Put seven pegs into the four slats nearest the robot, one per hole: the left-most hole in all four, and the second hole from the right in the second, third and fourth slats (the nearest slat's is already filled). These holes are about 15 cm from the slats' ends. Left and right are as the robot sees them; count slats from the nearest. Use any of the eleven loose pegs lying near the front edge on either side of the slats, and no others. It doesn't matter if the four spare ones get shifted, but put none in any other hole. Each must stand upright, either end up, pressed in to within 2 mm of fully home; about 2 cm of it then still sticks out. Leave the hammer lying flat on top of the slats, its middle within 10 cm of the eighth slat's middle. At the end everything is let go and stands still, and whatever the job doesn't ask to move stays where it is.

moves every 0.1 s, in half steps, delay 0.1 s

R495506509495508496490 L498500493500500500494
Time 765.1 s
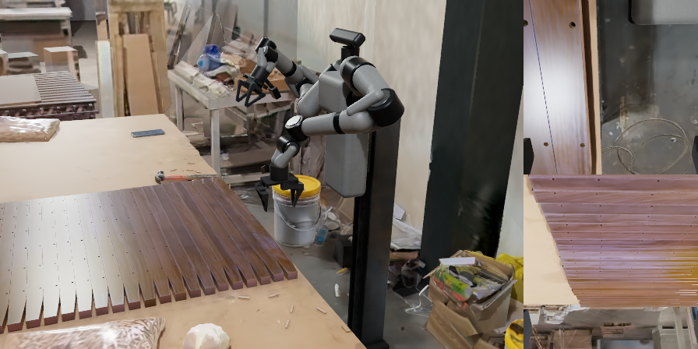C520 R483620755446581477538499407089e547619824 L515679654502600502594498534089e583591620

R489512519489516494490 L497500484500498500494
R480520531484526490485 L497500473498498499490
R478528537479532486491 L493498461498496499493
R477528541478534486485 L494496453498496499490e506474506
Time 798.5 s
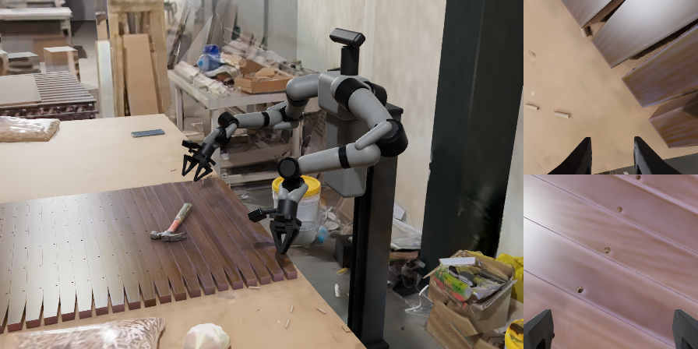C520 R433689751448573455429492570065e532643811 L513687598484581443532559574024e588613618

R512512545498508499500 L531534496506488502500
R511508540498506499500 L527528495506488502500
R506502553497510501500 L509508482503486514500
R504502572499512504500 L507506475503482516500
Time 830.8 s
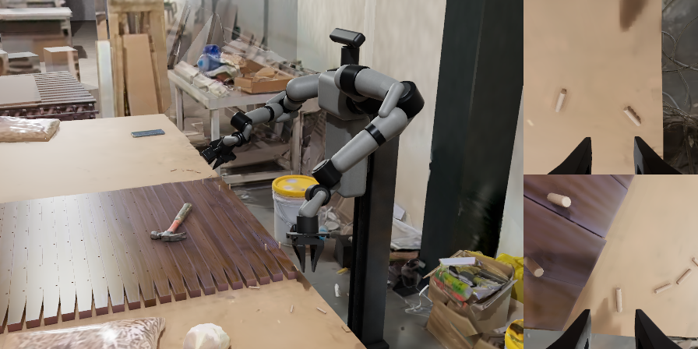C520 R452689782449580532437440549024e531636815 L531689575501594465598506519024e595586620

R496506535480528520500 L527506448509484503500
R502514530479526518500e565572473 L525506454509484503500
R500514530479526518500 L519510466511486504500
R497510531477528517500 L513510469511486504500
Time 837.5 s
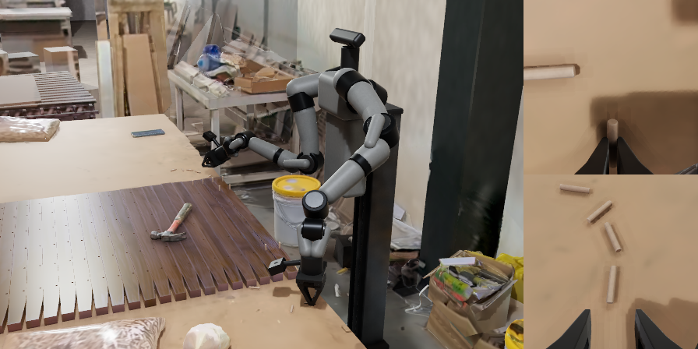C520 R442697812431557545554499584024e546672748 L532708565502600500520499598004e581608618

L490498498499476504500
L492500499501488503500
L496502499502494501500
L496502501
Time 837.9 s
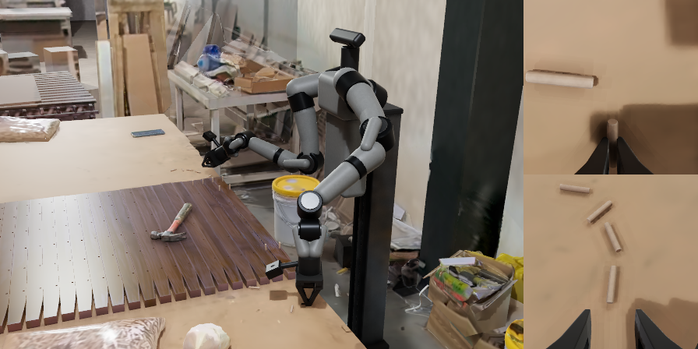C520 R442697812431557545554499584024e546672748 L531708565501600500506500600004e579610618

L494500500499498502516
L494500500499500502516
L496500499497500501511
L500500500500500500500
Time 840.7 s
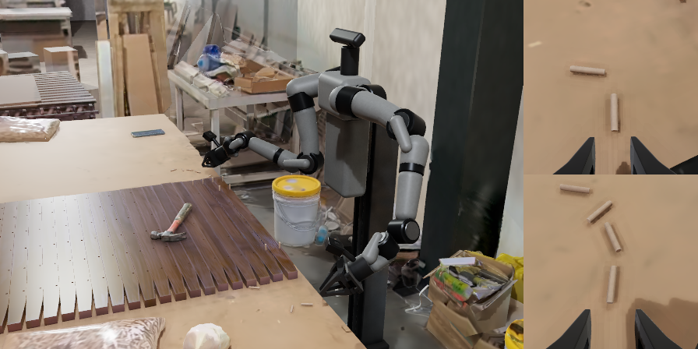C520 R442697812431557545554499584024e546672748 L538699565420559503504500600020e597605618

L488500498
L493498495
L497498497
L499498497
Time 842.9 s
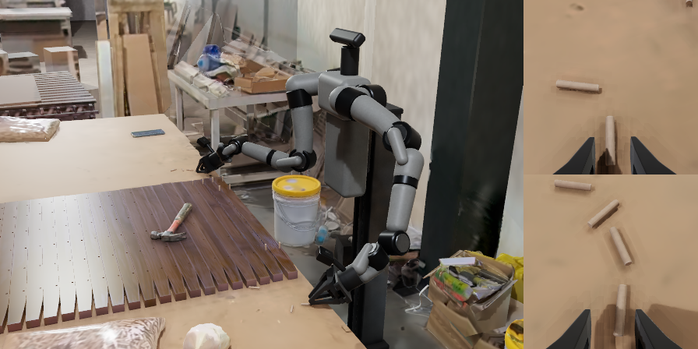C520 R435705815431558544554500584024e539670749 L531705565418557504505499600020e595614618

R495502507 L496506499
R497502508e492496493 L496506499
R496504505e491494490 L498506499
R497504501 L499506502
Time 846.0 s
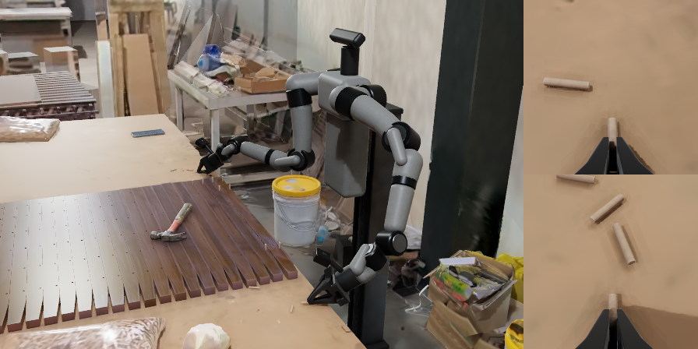C520 R435706814432561541549496587004e538669750 L531706567420560505507501600004e595612618

R499436491524472485500 L484436503477516487500
R500446477523470485500 L482444515477518487500
R504452476523472485500 L482450521478520486500
R504458472523472485500 L480458527478520486500
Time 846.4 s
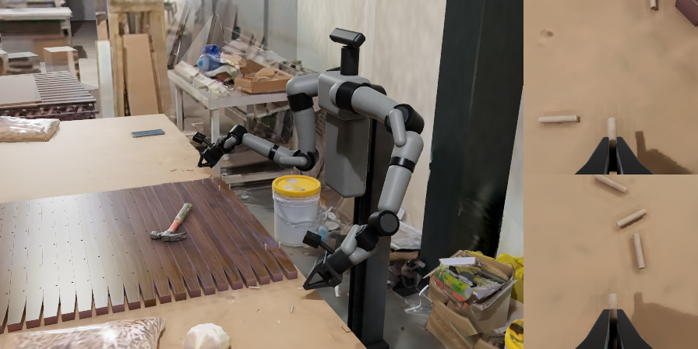C520 R437698810434565537530478593004e543672760 L528697571428569506521513597004e596600618

R503460467521470484500 L475458527475520487500
R504464465521470484500 L476464532475520487500
R504464465523470485500 L475468534478518486500
R504470461521468484500 L475474534478518486500
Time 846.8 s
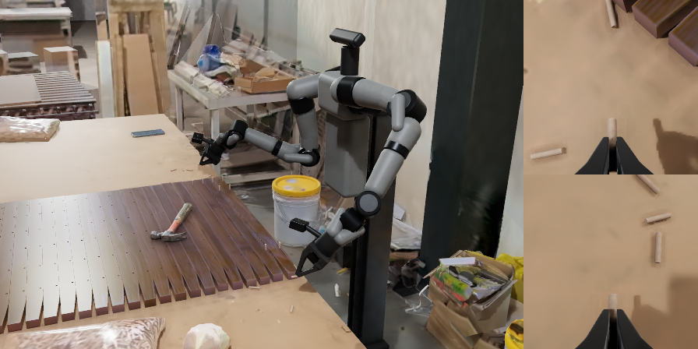C520 R440694803438571533505461592004e546671776 L523692580440580504539525588004e597591619

R502470460521468484500 L474476535477520487500
R502472458521468484500 L476478538479520486500
R501474456520468486500 L477480541479520486500
R501474456520468486500 L475482540479520486500
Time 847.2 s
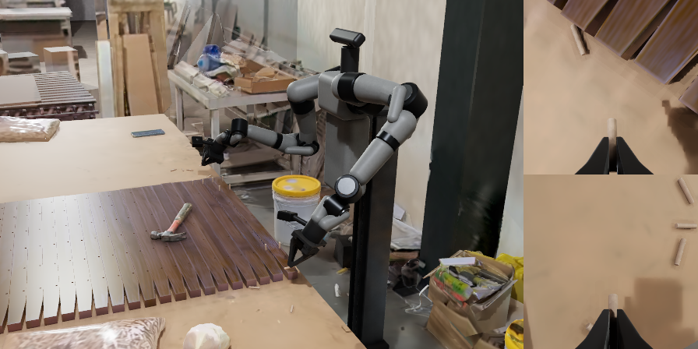C520 R442692796443576531483451586004e545666790 L519691587448586500553532579004e598587620

R502476454521468484500 L474484542479520486500
R498472453519468483500 L474488544479520486500
R494476451515462488500 L470490553481522487500
R494478468512480491500 L481494536490512492500
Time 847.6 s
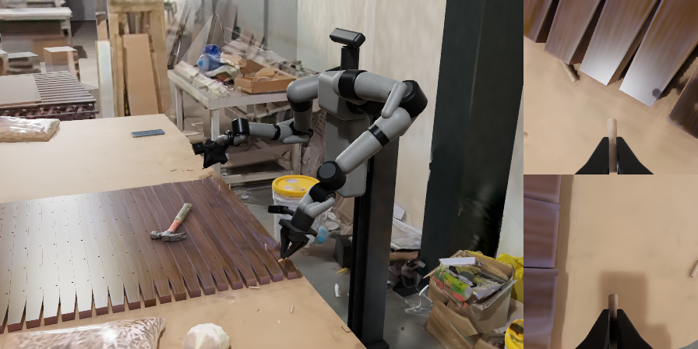C520 R445692788447580530458445573004e539655803 L514689594458590491567537564004e597586620

R500480466512484490500e434416542 L481494534490512492500
R500474460520478486500e419400537 L480494537484518486500
R499470451524468481500e412390526 L471492556484522486500
R490462458522468487500 L466494558484522486500
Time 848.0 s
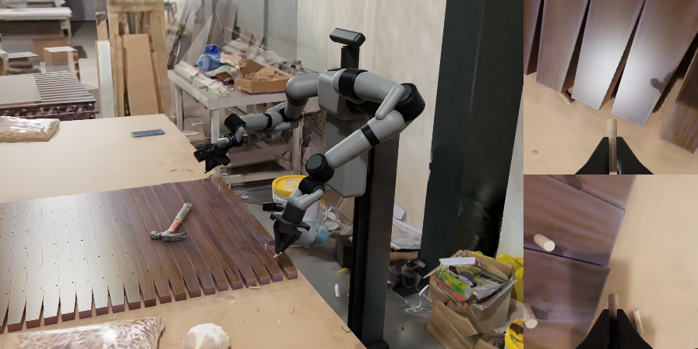C520 R449693778455584530437447556004e527639809 L510688602466593484578537550004e595589619

R488466462519472488500 L473496552483520483500
R494472451516470486500 L471496556482522485500
R490472452516470486500 L471496557482522485500
R484468450515470488500 L471500556483522483500
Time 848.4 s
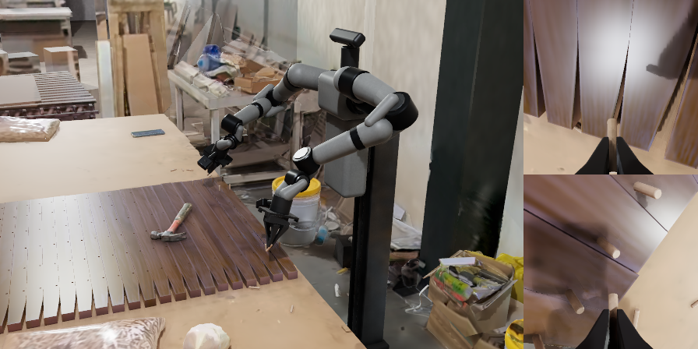C520 R451692773462586535422450537004e515623808 L506688610474593475587534535004e591594618

R484470439512470490500 L473500552482522485500
R486472427509468486500 L473498550482522485500
R489478426510468484500 L477498545483522483500
R488476428509468486500 L476496538482522485500
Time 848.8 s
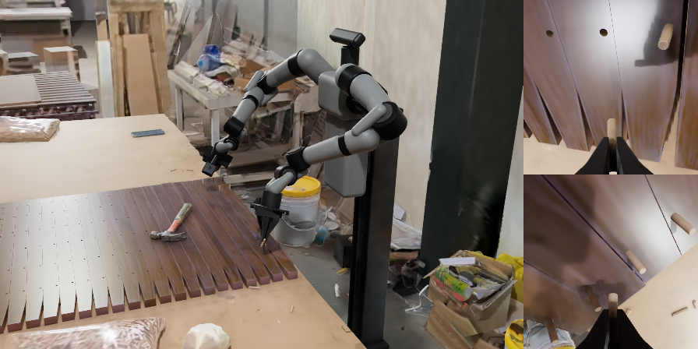C520 R452691767468586540410459515004e505608798 L501689620481592465595526517004e584600619

R491480424510466484500 L481496523480520484500
R499488427513468481500 L486498522480520484500
R497490431513468481500 L487498519478520484500
R497492431511466481500 L489500519479522482500
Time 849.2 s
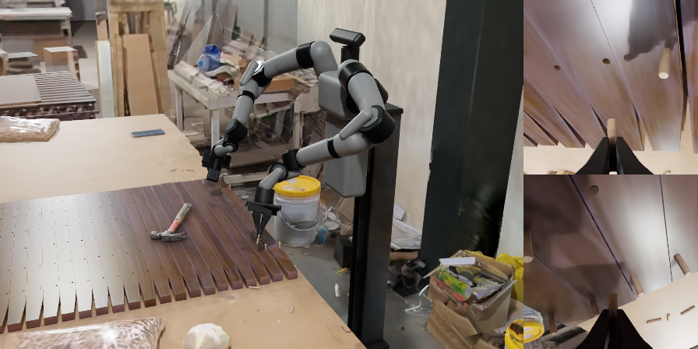C520 R453691757472585545404474490004e499596783 L498689625486587452599515499004e576603621

R498494446511466481500 L489502517481522482500
R500494453514466479500e497454433 L489502513480520484500
R502498460514468479500e499462438 L494506511485514488500
R502500458514470479500 L497508509493510491500
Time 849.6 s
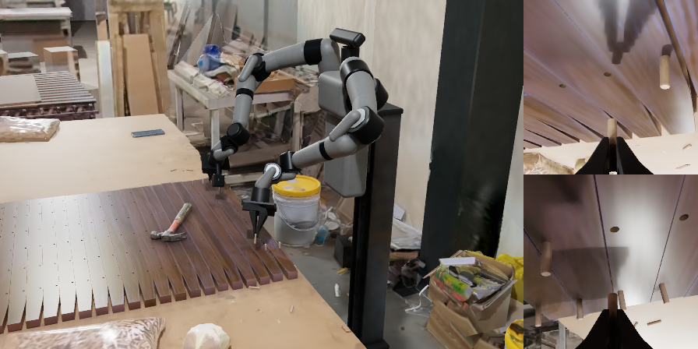C520 R453691752475583549405488471004e498590772 L496690628488582444599505486004e570604622

R504506465507478486500 L499510502496506494500
R507512475503486491500 L503512499e487494506
R508516484502490494500 L504516499499502496500e490494505
R509518488499492496500 L500510500
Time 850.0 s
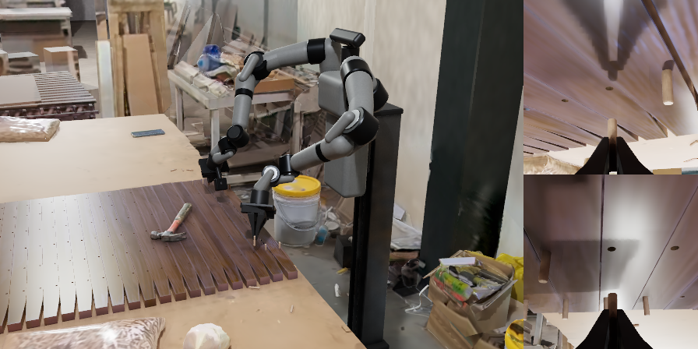C520 R452692748475582552408497460004e497588765 L496693628489580441598501483004e567605623

R511518487499492496500 L499506497
R510518489499492496500 L503508499503500497500
R507516486499490496500 L503508499
R507514486497492497500 L501506498
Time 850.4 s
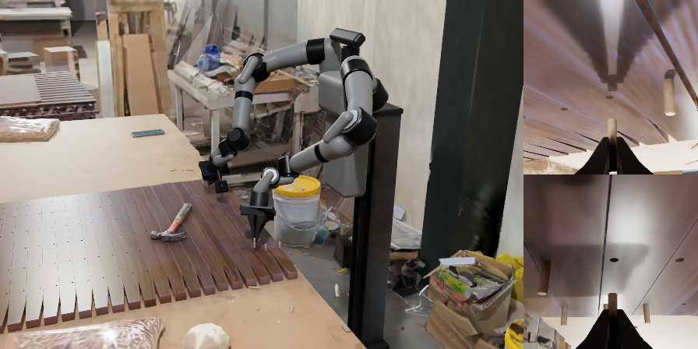C520 R452694748474581552409498458004e497589765 L495694628489580442598501482004e566605624

R509512488497492497500 L504510499
R509512488499492497500 L504512501
R507508486499492497500 L504508501
R507508488497494497500 L504504501
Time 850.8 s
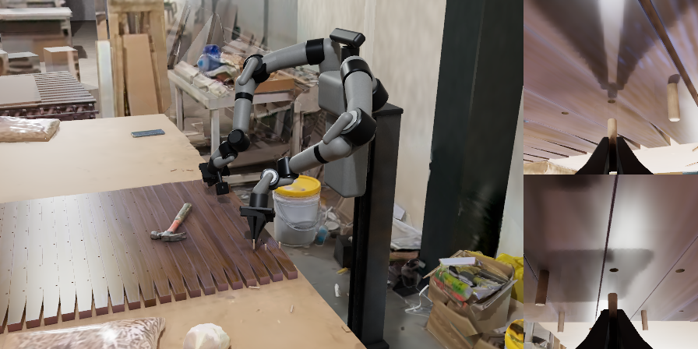C520 R452695748474581552410498457004e497590764 L495695628489580442598501482004e566606624

R505504487497494497500 L504502499
R507504488497494497500
R507504488 L504502499
R507504488
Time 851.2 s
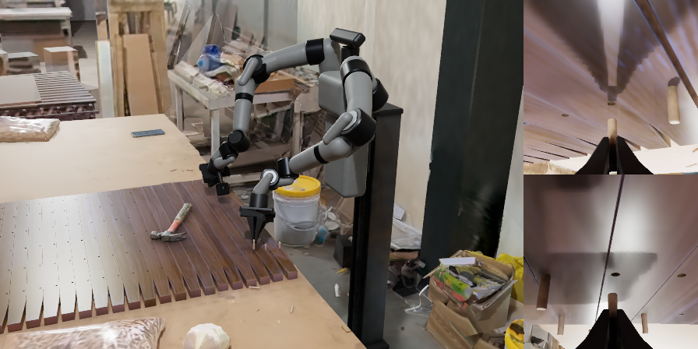C520 R453696748474582551410498456004e497590764 L495695628489581442598501482004e566606624

R503502491
R503500492
R501500496
hold
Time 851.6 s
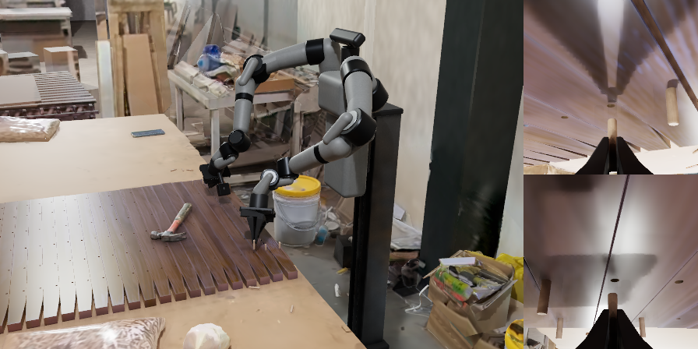C520 R453696747474582550411499455004e497590764 L496696628489581442598500482004e566606624

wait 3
R500502500 L498504499
R498504499 L498508499
R497504501 L498510499
R499506502 L498508499
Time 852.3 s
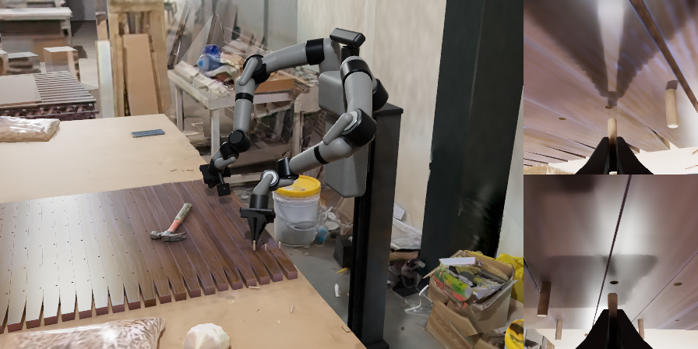C520 R453697746473582550411499454004e497590764 L496697627490581442598500482004e566606624

R499506502 L497504501
R499504502 L499504504
L498504506
L499502504
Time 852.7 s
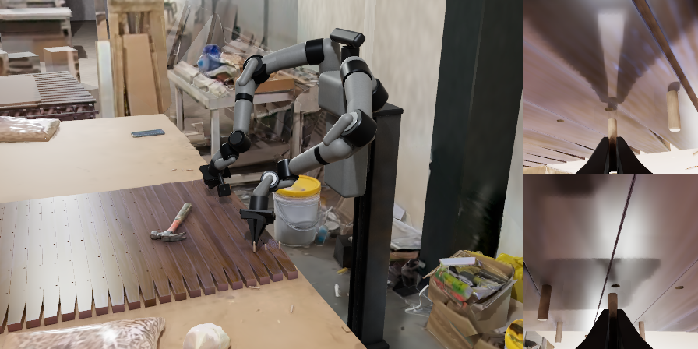C520 R453697747473582550411499454004e497591764 L496697627489581442598500482004e566607624

L501502504
L501502504
L501502504
hold
hold
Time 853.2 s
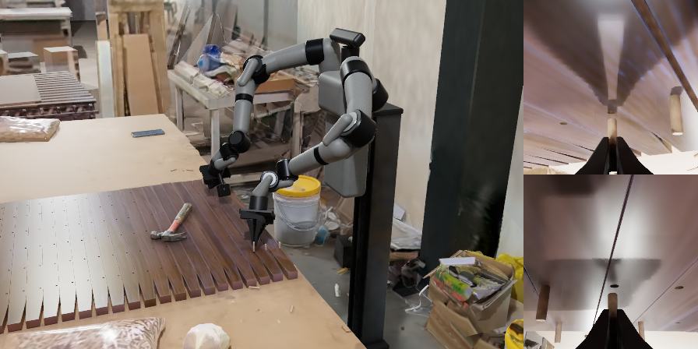C520 R453697747473582550411499454004e497591764 L495697628489581442598500482004e566607624

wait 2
R500502500 L499492497502500501500
R500504500502498501500 L499484497
R500506500 L503480499503498499500
R501506498 L502476501
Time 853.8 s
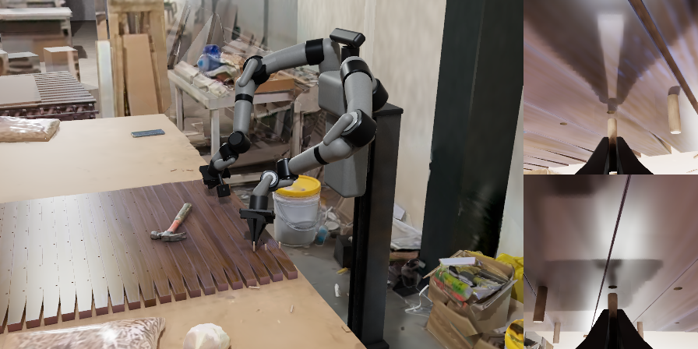C520 R453698747473582550411499454004e497591764 L496696629490582444598500482004e567606624

R501504496 L499476497502498501500
R501504496 L501482498
R501502496 L501490498501498498500
R501502496 L500496500
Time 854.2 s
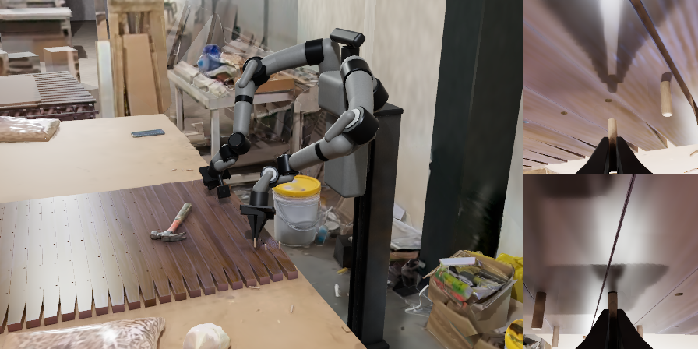C520 R453698747473582551411499454004e497592764 L496694629491583445599500483004e567604623

L498504499
R501502498 L496508499
R501502498 L496508499499500504500
R501502498 L498508499
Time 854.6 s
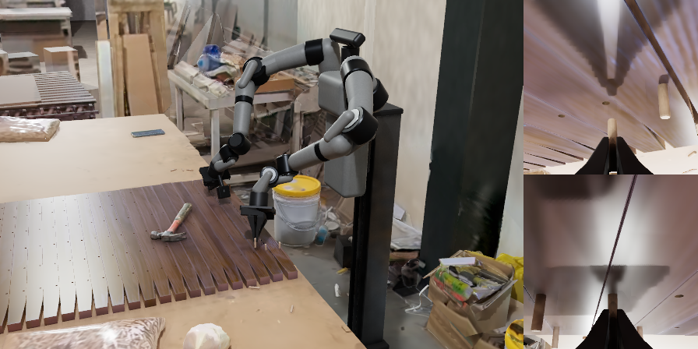C520 R453699747473582551411499454004e497592764 L496695629492583445599499483004e567605623

R501502498 L497510501497502501500
R499502497 L496508501
R498502499 L497508501
R498502499 L502508501
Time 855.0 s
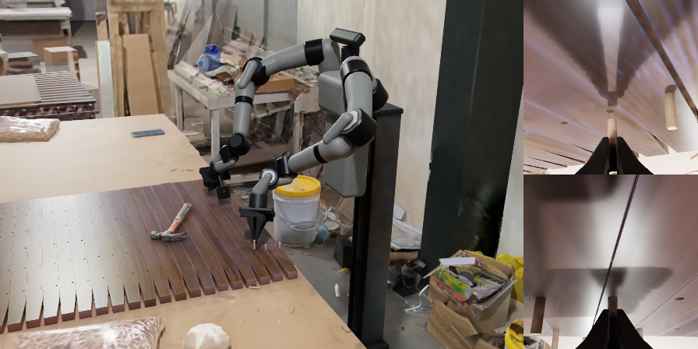C520 R453699747473582551411499454004e497592764 L496696629491583444599499483004e566606624

L501506498
hold
hold
hold
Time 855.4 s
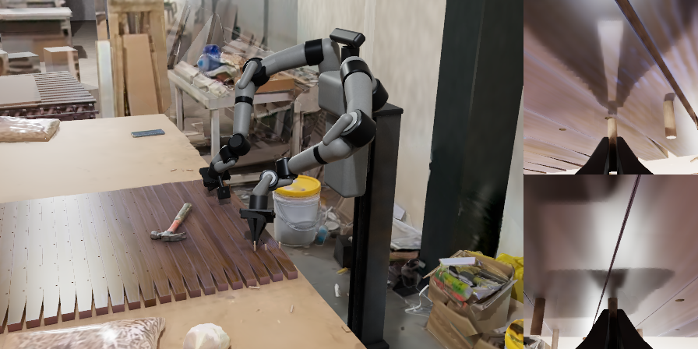C520 R453699747473582551411499454004e496593763 L496697629491583444599499483004e566607624

hold
L499500496497500503500
L498500493
L496500492
L496498492497500501500
L498498493
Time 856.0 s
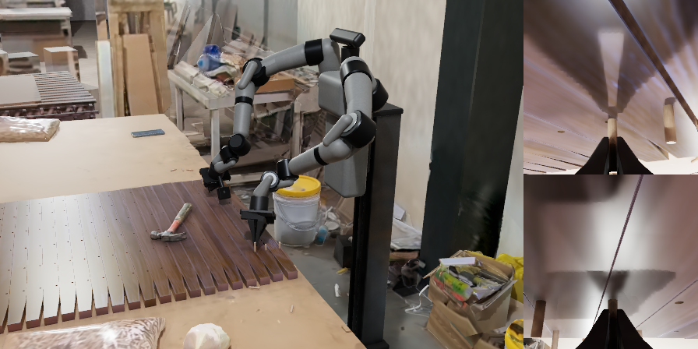C520 R453700747473582551411499454004e496593763 L496698629490582444599500483004e566607624

L496496494
L496496494
L496496492
L496496492
L496496494
L498498495
L499498496
L498498495
L498498495
L499498496
L499498496
L499498496
L499500497
L496502499
hold
L501500498
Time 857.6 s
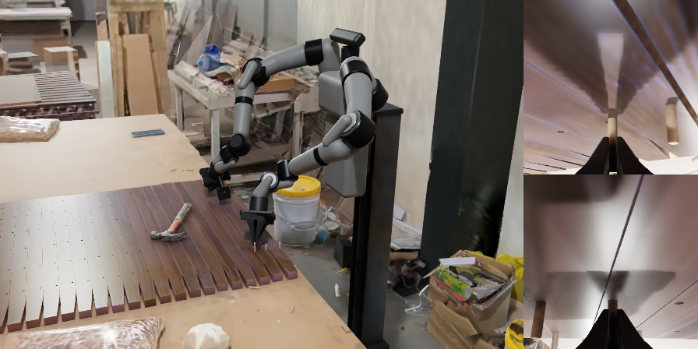C520 R453700746473582551411499453004e496593763 L496698628490582443598500483004e566607624

L499500497
L496502499
L496504499
L496504499499500502500
L498504499
hold
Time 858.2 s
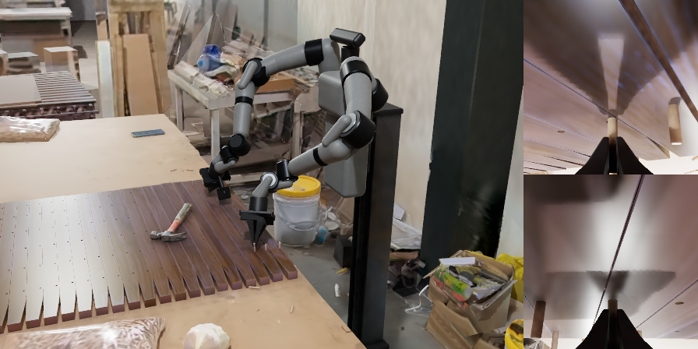C520 R453700746473582551412499453004e496593763 L495698628490581442598500482004e566608624

L505504504
L505504504
L505504504
L505504504
L505504504
L502502505
L503502503
hold
L500494500
L501486498
L501472496
L497460497497500501500
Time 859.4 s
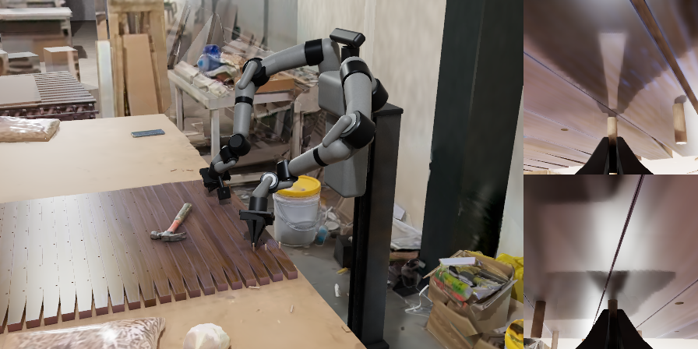C520 R453700746473582550412499453004e496593763 L496698628490582443599500483004e566607624

L494462494490502503500
L494470494488502504500
L499486496490502503500
L496492499492502504500
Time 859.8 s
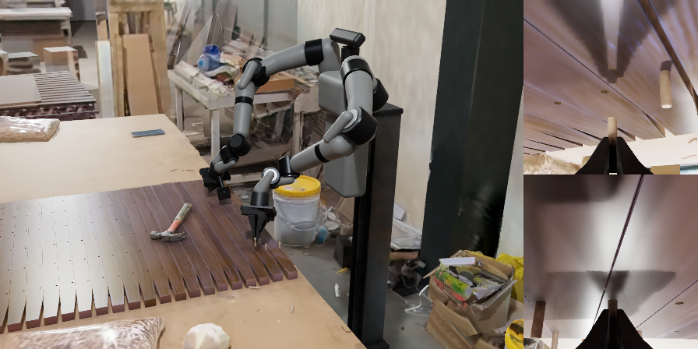C520 R453700746473582550412499453004e496593763 L497694627489579439599500483004e566605624

L492498499
L491504501500502500500
L492504497e488494504
L494504500e488494504
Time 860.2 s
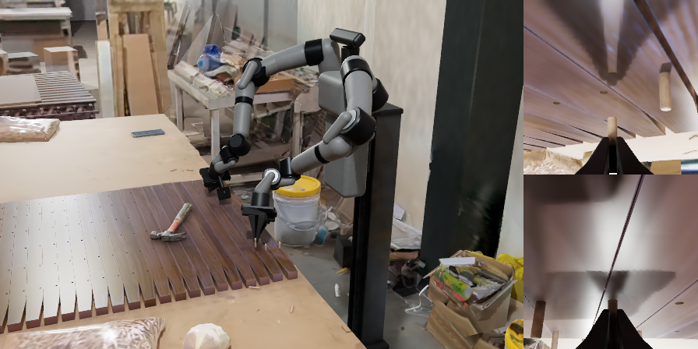C520 R453700746473582550412499453004e496593763 L497695627489578438598500483004e566605624

L492504504
L487498502
L492500499
L492500499502502501500
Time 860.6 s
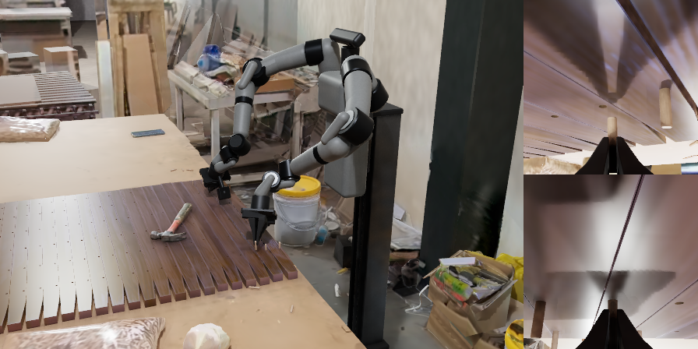C520 R453700746473582550412499453004e496593763 L497696627489578438598500482004e565606625

L491498501
L494498500
L492496499
L494496498
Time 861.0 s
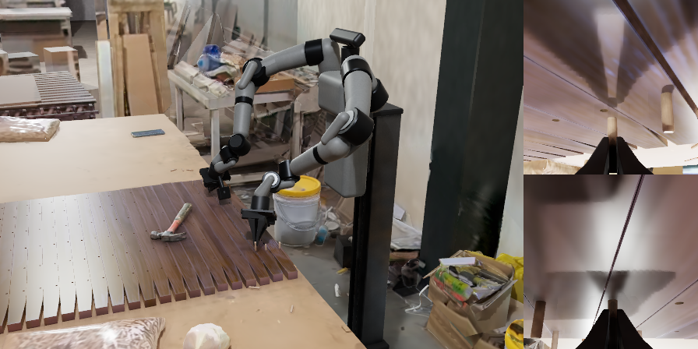C520 R453700746473582550412499453004e496593763 L496697627489578439598500482004e564606625

L494496500
L494496500
L494494500
L496496499
L496498499
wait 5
L497502501
L496502499
L496502499
hold
hold
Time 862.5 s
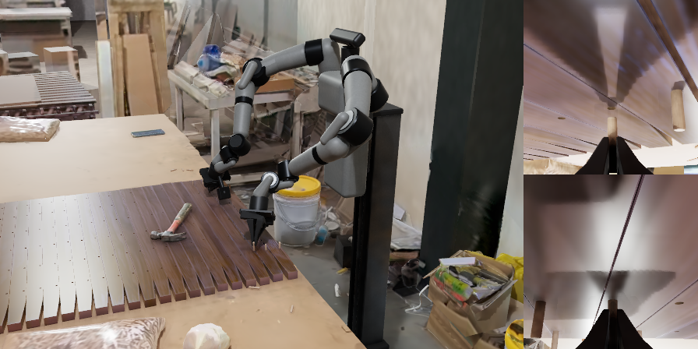C520 R453700746473582550412499453004e496593763 L495697627488578439598500481004e564606625

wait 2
L499502497
L499504497
L501504498
L503506499
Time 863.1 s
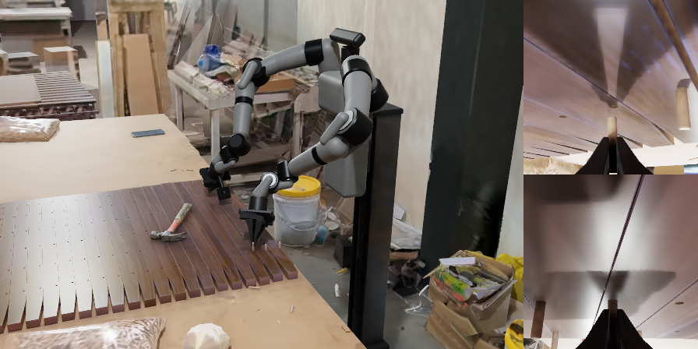C520 R453700746473582550412499453004e496593763 L495697626488578438598501481004e564606625

L503506499
L503504499
L502502501
L504504501
L504504501
L504502501
L504502501
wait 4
L502504501
L502506501
L504508501
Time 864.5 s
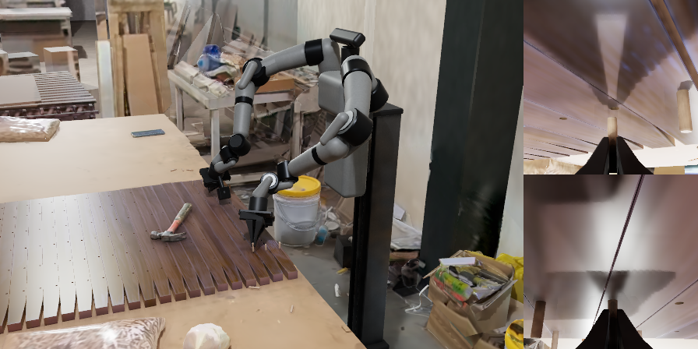C520 R453700746473582550412499453004e496593763 L495697626488578439598501482004e564606625

L501508503
L498502499
L496502499
L498504499500498500500
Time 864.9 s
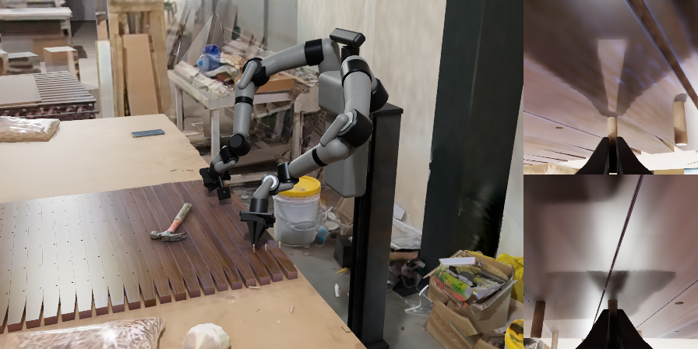C520 R453700746473582551411499453004e496593763 L495698626488578439598500482004e564607625

L498506499
L498506499
L498508499
L500508500
L500506500
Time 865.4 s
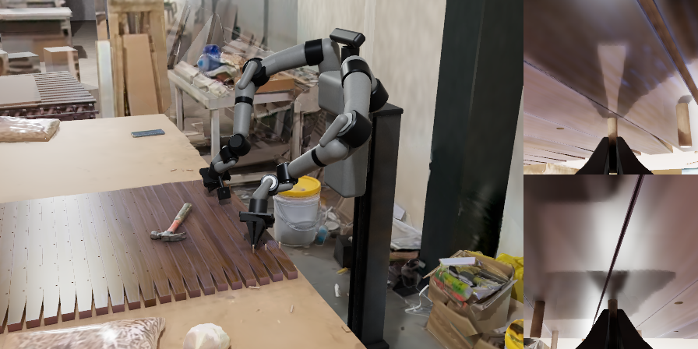C520 R453700746473582550412499453004e496593763 L495699626489578439598501483004e564607625

L500506500
L500506500
L500506500
L500506500
L500506500
L500506500
L500506500
L500506500
L500506500
L500506500
L500506500
L499506502
L501506504503502499500
L501506504
L500506506
L501506509504502499500
L501506509
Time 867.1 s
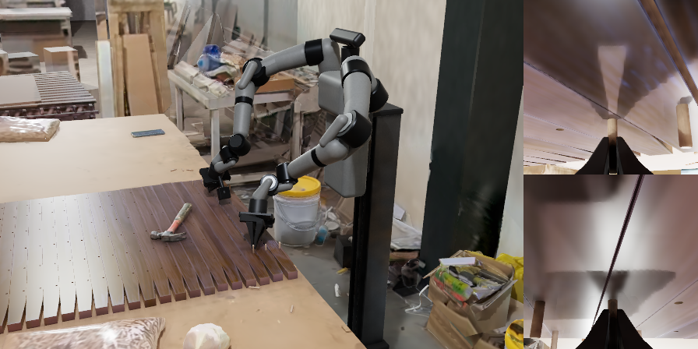C520 R453700746473582550412499453004e496593763 L495699626489579439599500483004e564607625

L502506507
L502506507504502499500
L502508507
L502508507
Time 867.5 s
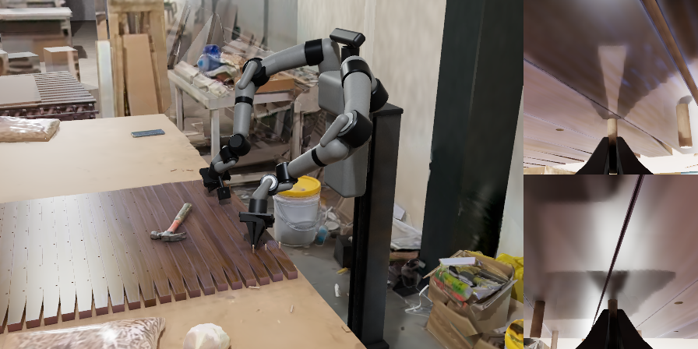C520 R453700746473582550412499453004e496593763 L495699626489579440599501483004e564607625

L502506507
L502506507
L502506507
L502506507
L502506507
L502506507
L502506507
L500506506
L500506506
L502506507
L502506507
L501506509
L503504510
L502504511
L500502511
L500502511
L500504513
L500504513
L500504513
L500504513
L500502511
L500504511
L500504511
L500504511
L501504509
L500504511
L500504511
L500504511
L501504509
L501504509
L500504511
L500504511
L502504513
L502504513
